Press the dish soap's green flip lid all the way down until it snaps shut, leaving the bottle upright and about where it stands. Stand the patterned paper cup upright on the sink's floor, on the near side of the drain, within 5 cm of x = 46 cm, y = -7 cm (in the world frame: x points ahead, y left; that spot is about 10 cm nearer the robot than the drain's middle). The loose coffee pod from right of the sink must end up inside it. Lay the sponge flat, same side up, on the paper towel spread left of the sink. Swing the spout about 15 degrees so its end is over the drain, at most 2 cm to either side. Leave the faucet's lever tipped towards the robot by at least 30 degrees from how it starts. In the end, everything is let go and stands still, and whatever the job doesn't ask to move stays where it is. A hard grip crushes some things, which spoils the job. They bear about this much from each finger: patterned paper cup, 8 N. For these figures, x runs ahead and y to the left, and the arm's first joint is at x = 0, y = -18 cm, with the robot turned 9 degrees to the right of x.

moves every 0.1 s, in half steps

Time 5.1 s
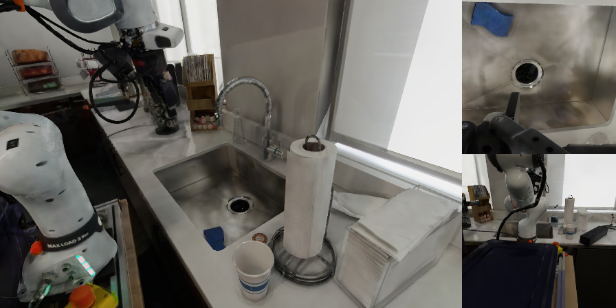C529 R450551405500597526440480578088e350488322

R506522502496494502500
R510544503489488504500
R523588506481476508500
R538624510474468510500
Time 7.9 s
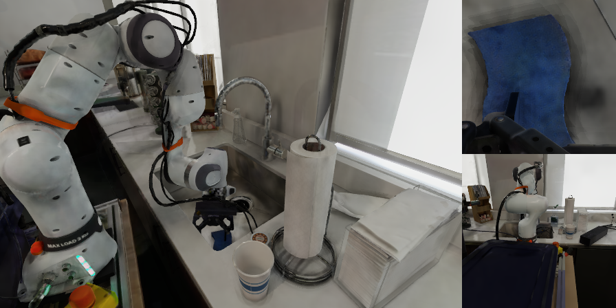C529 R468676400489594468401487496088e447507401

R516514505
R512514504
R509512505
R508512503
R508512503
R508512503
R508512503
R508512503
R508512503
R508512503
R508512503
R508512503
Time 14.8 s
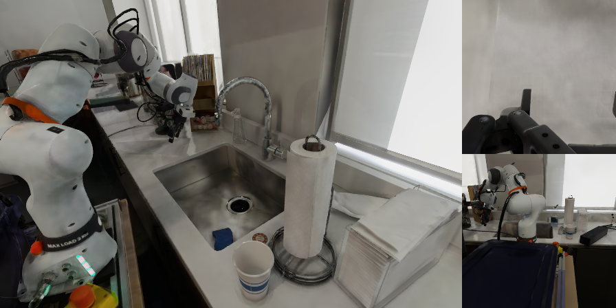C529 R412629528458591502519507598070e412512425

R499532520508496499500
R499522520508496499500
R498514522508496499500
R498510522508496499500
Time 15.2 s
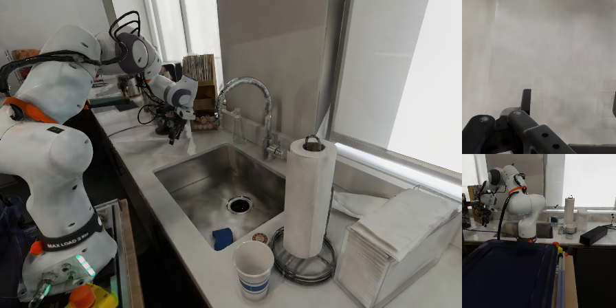C529 R412632528459591502519507598070e412513426

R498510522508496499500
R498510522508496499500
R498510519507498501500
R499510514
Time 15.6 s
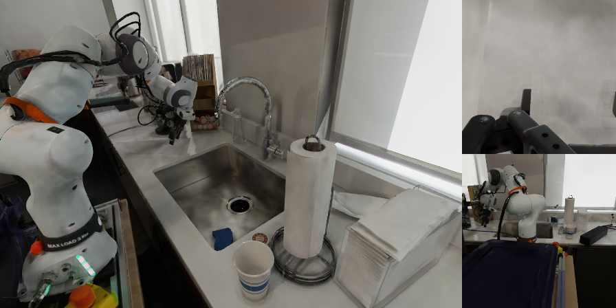C529 R412632530459591504518504598070e412514426

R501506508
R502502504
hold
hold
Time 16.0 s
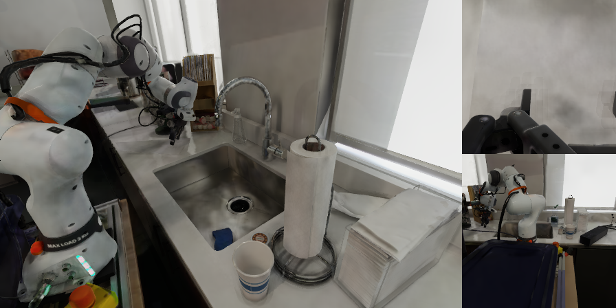C529 R412633531459591505518503598070e413515426

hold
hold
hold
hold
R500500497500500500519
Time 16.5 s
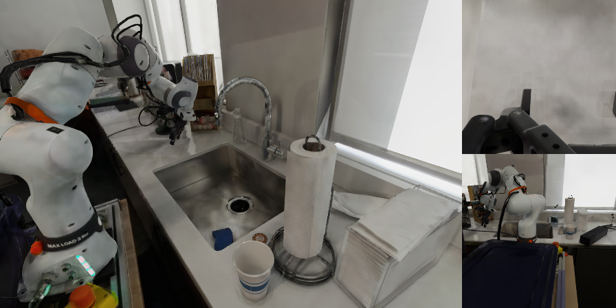C529 R412633531459591505518503598070e413515426

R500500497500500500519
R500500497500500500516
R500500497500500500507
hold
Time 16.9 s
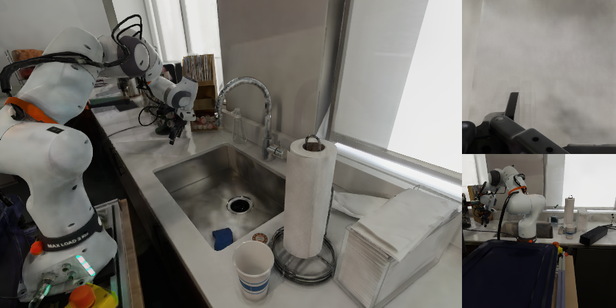C529 R412633531459591505518503598089e413514426

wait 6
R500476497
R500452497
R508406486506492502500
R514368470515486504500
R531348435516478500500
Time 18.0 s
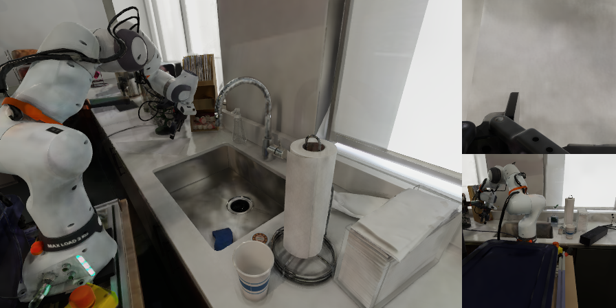C529 R414623532459591509515497599089e413508423

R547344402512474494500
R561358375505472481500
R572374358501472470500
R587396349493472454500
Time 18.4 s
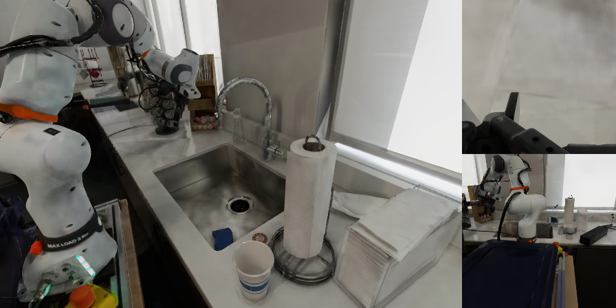C529 R425602520465593510501490599089e413492410

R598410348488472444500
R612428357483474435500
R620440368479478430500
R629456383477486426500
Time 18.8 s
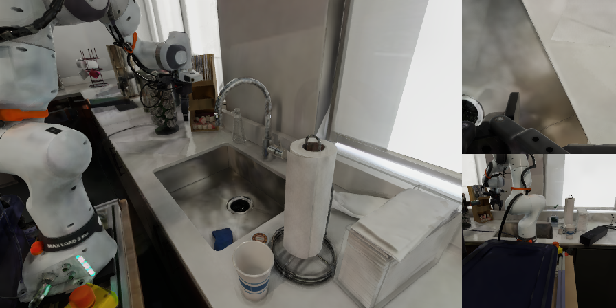C529 R443592501496600499484500599089e408480397

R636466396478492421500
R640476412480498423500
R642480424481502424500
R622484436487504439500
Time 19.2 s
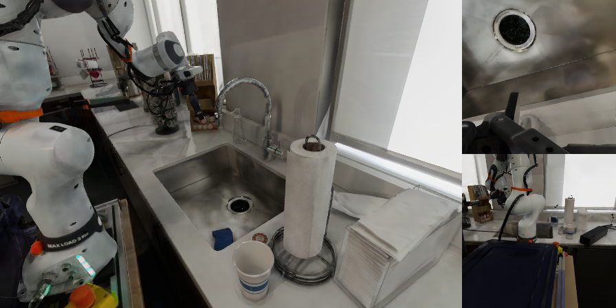C529 R464589487533594487484519597089e406477392

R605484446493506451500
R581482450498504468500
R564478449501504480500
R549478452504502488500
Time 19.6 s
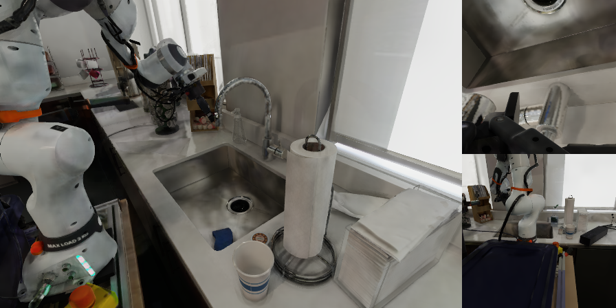C529 R475589479545588483488525596089e406477391

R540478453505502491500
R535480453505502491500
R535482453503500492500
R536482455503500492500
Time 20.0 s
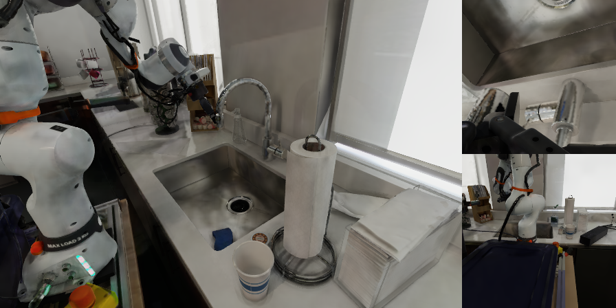C529 R479589473546587483489524596089e407475387

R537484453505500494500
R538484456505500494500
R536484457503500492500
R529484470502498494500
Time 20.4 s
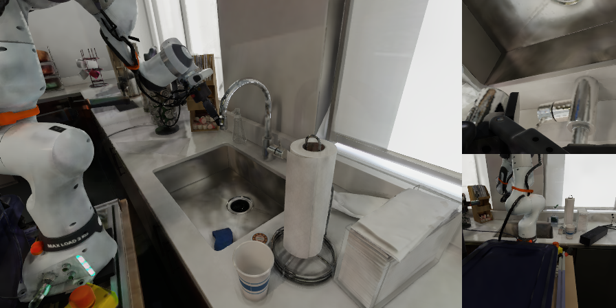C529 R483589467546587484490524597089e407473384

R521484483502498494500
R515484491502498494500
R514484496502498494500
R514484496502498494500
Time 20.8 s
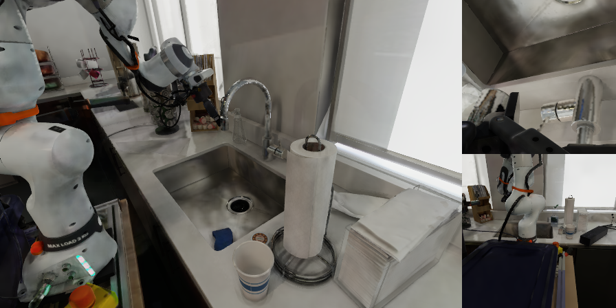C529 R483588465546587484490523597089e407473382

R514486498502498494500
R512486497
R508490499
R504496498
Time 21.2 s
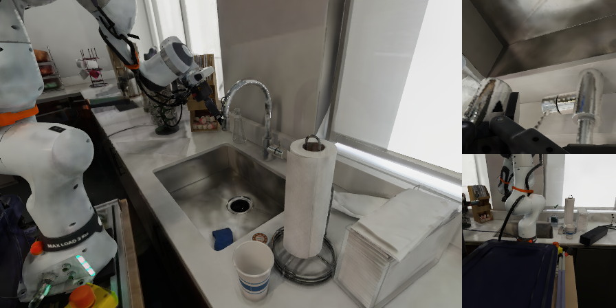C529 R485587465548586485489523597089e407473381

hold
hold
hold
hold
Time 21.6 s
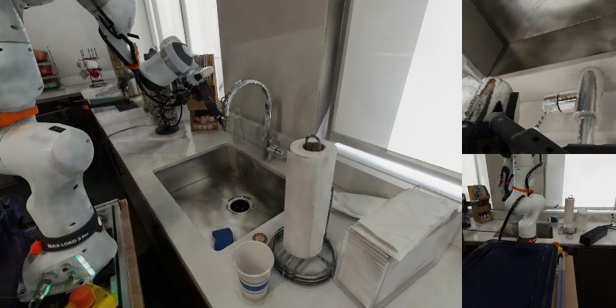C529 R485587465549586485490523597089e407472381

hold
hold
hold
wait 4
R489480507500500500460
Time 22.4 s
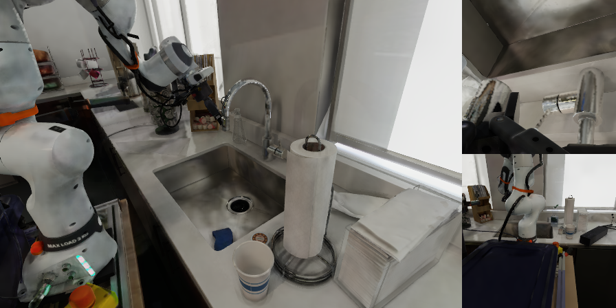C529 R485587465549586485490522597089e407472381

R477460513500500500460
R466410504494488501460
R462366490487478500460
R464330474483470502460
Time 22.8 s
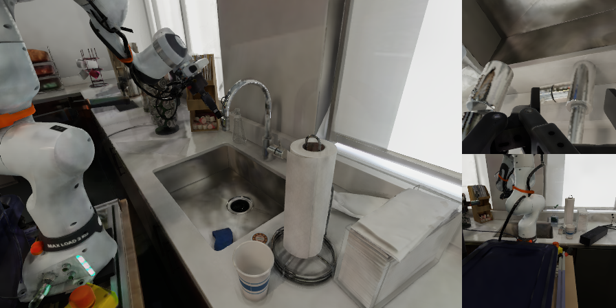C529 R482579467550586487486523596057e406471377

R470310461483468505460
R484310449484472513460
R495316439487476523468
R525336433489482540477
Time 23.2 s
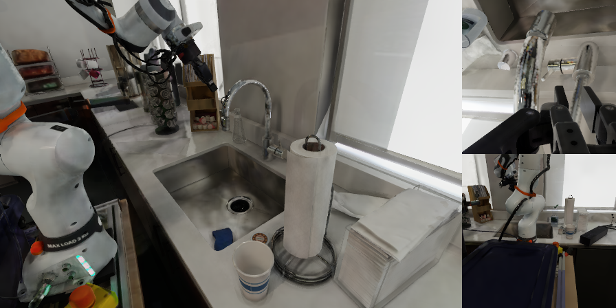C529 R480549460548587489471528592014e402467360

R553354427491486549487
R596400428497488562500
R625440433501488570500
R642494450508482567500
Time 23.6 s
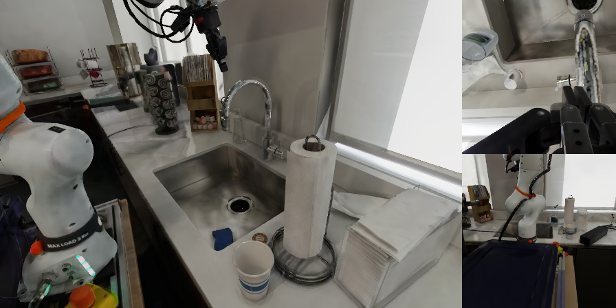C529 R494533445521597492461516591006e405468357

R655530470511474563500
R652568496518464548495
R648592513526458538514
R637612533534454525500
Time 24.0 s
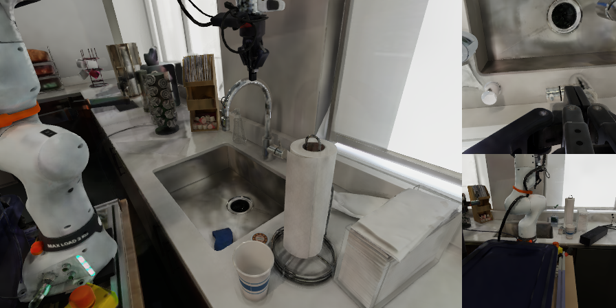C529 R515543439496600506447493585008e415472371

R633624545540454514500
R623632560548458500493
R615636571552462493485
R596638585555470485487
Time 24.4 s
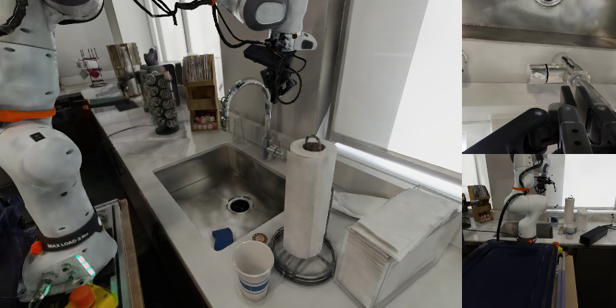C529 R532564445491596527434474570007e427480382

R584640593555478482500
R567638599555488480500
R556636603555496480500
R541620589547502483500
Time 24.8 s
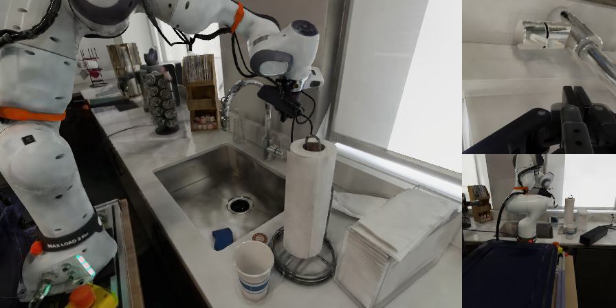C529 R541585458498586551428463559006e437488388

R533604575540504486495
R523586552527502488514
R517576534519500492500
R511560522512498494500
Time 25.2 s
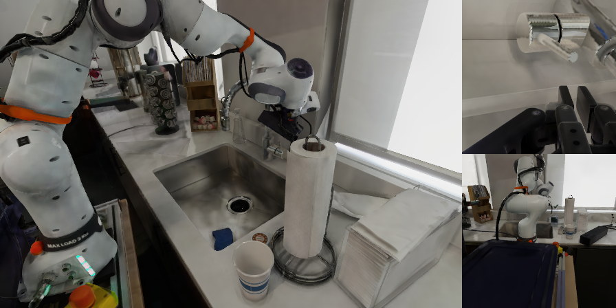C529 R543601464502580560428460556016e442494391

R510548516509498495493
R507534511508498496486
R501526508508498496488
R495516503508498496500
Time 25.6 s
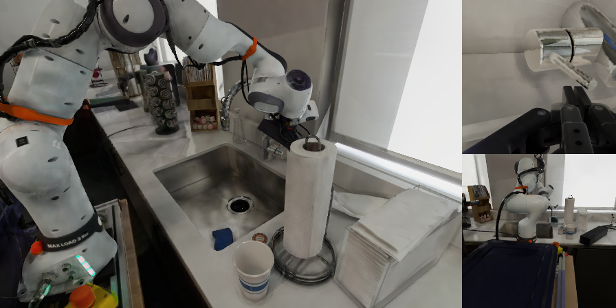C529 R543607464502580560427460556006e444496392

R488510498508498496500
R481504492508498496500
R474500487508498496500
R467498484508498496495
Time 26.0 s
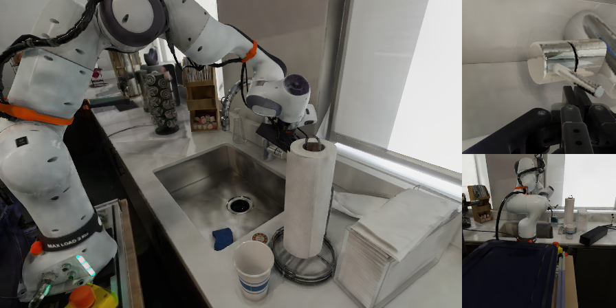C529 R541609462502580560427460556005e444496392

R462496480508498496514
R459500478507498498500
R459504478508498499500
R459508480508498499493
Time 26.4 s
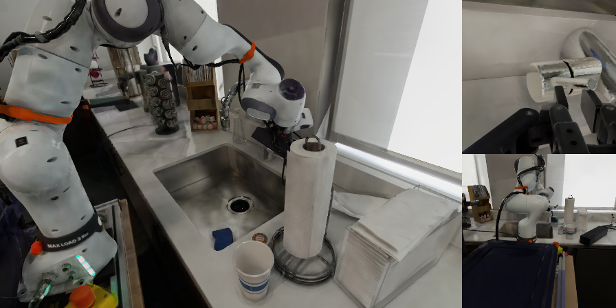C529 R537611458502580560427460556020e443494390

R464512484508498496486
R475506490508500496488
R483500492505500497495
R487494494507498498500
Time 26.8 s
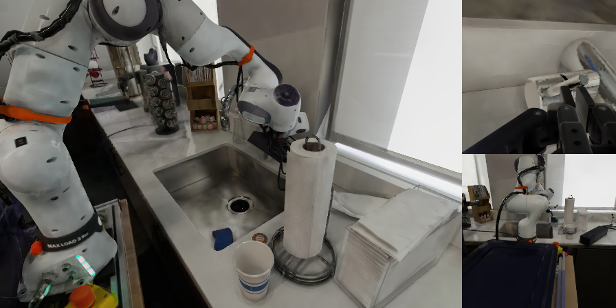C529 R534613457503579561427460556010e442493390

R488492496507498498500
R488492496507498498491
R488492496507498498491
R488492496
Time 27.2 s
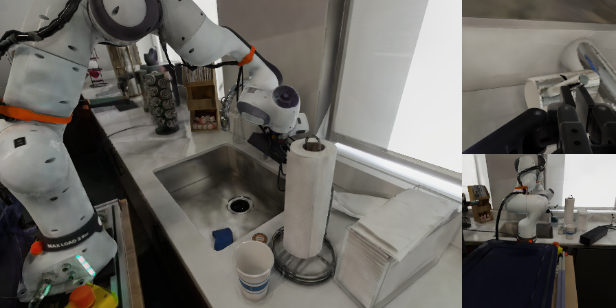C529 R534614457504578562427460555010e442493389

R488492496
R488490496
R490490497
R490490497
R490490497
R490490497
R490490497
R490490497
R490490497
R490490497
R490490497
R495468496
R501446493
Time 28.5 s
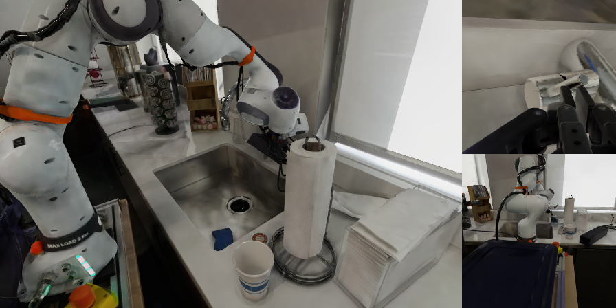C529 R534614457504578562427460555010e442493389

R503416487506518512491
R504392483508538525495
R500382474513558538500
R494384469515570545500
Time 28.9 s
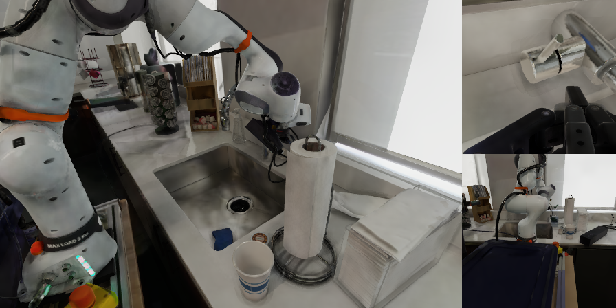C529 R536600454509575565443450566001e438486384

R500500500500500500500
R500500500500500500500
R504524508497492495500
R508522512
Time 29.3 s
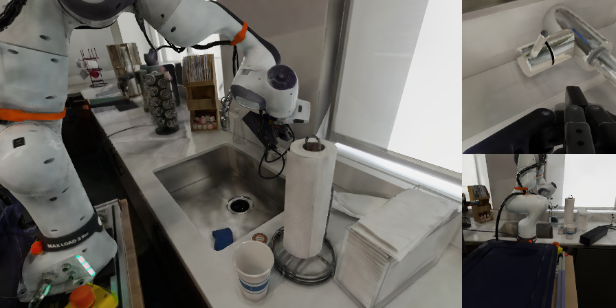C529 R535596451509575566449447568001e435483381

R512514514
R513506516
R513504516
R514504514
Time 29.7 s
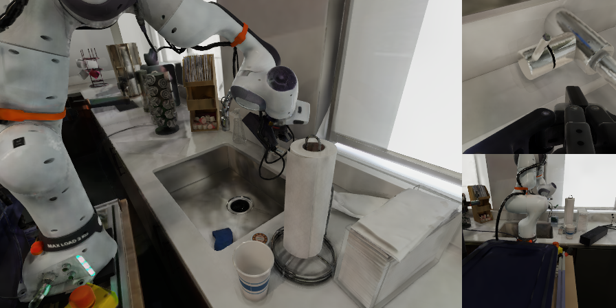C529 R535597451509575566448447567001e435484382

R514504514
R516504512
R513504510
R511502506
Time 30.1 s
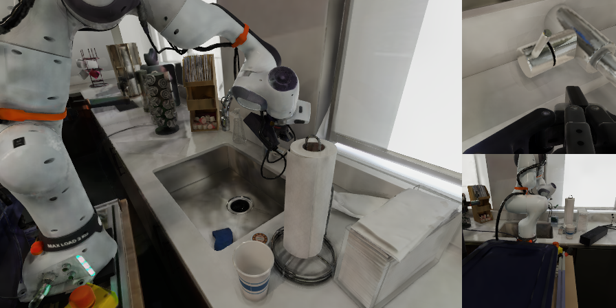C529 R536597453509575565447448567001e436484382

R506500502
hold
hold
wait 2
R494484482501508508500
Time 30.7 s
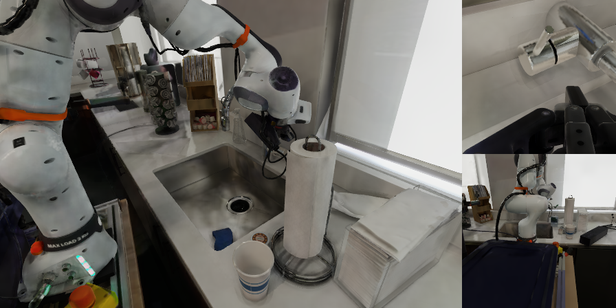C529 R537598453510575565447448567001e436485383

R487470464500516513500
R478438428500532523500
R463412399499544533500
R451392372500556541500
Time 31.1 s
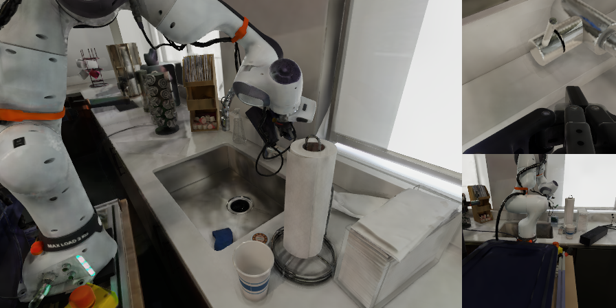C529 R539591445513576563464444575001e433481379

R443382360501566547500
R440388360501574550500
R442400364502578552500
R450420380502580552500
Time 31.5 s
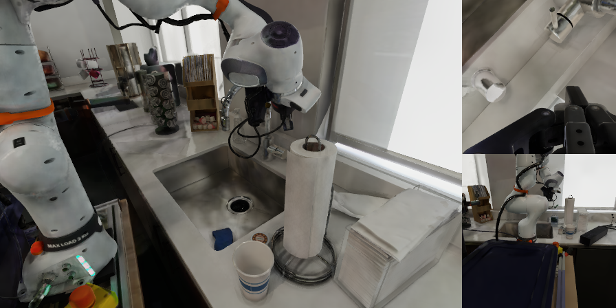C529 R537574424518579558507440580001e421473366

R457438394499582553500
R466456411496584550500
R474470423494586549500
R481482437491588547500
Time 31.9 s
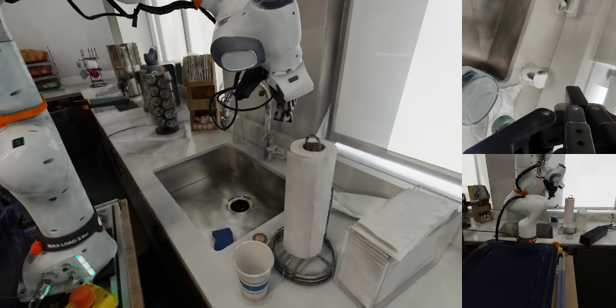C529 R536565412522585548553448567001e414469359

R485490445489588545500
R488496454486588543500
R493498461483586543500
R499498463479586542500
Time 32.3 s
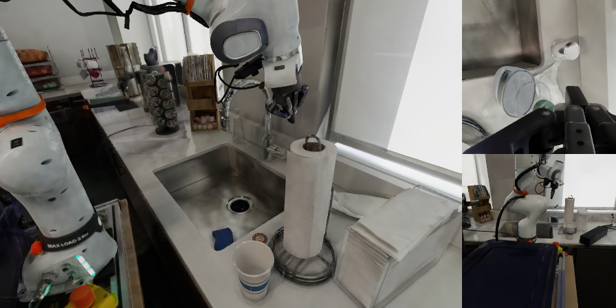C529 R537564406522592533585465539001e412469358

R504498460478584544500
R519500451474584543500
R529502444469584542500
R539502439469576539500
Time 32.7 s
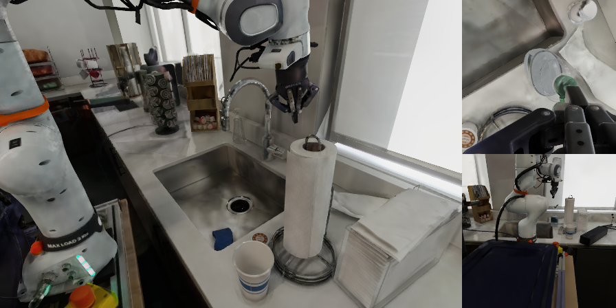C529 R539562401514598516599485504001e417470361

R546502437468568536500
R542504441472552529500
R538504446477540523500
R522504459482526516500
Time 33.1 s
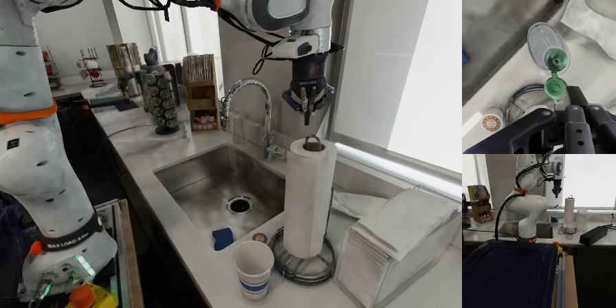C529 R545563396505600505598496481001e425474366

R509502469487516513500
R499500476490510510500
R493498477491508508500
R490496477492508507500
